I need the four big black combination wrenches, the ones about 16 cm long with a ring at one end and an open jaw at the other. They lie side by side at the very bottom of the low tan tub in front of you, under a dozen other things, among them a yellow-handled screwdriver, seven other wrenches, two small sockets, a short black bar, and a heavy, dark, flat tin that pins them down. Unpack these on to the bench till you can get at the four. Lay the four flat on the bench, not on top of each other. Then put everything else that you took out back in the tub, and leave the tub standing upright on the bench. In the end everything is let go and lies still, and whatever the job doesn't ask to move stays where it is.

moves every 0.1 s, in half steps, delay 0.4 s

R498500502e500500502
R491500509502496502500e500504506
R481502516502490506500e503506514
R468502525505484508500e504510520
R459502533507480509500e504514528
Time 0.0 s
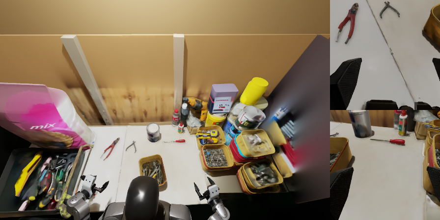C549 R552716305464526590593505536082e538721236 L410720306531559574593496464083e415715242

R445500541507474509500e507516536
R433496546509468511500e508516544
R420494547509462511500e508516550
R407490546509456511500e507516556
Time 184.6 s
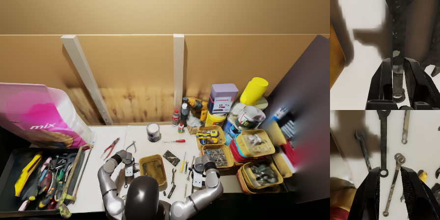C549 R550738311499598482402502521021e555671287 L444763337499600501400500490015e426690307

L498502498
L498490498
L496478498
L498466498
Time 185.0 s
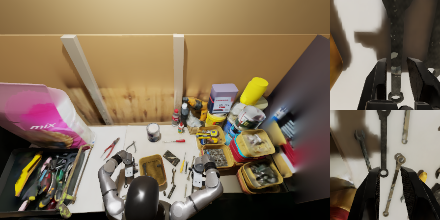C549 R550738311499598482402502521021e555671287 L444764336498600500400498491022e426690307

L500462498
L504466498
L500470496
L496468494
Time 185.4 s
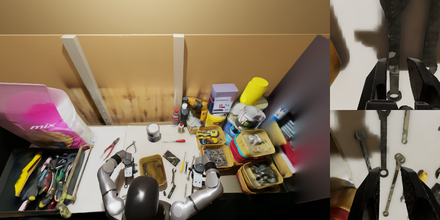C549 R550738311499598482402502521021e555671287 L442762336497600500400497491022e425689306

L492466495
L493468493500500496500
L493468493
L493468493498500496500
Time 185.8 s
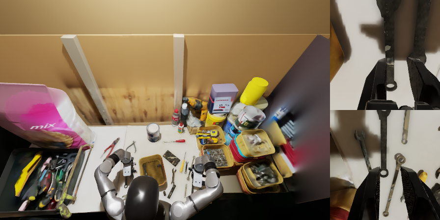C549 R550738311499598482402502521021e555671287 L441757335497600499400496491022e423685305

L496472494
L489478493
L481480491498498498500
L479482488496500498500
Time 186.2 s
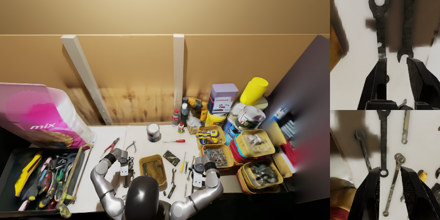C549 R550738311499598482402502521021e555671287 L438752334497600499401497490022e420682303

L479482488
L475482490498498496500
L473480490498498498500
L475480490
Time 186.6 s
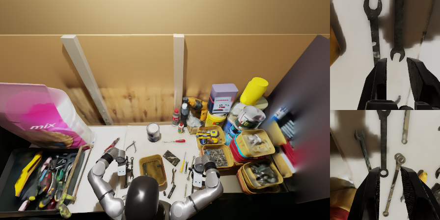C549 R550738311499598482402502521021e555671287 L435748332497600497401497490022e418680301

L483486493498500498500
L481488491
L477488492498500498500
L473486490496500498500
